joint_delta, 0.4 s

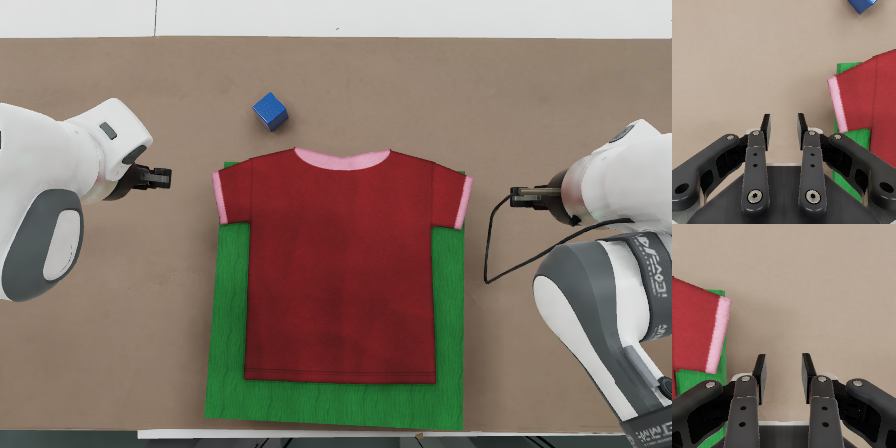R joints 18 -5 -9 -120 -4 123 13, 552 -312 195, 15 0 -99, -1 -100 0, 32. L joints -49 1 33 -114 1 123 -8, 585 293 198, 14 0 -99, -10 -99 -2, 32. Camera 431 -11 863, 12 1 -99, 0 -100 -1

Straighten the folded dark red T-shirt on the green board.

R497481498485497490516501 L496474497472514508457501
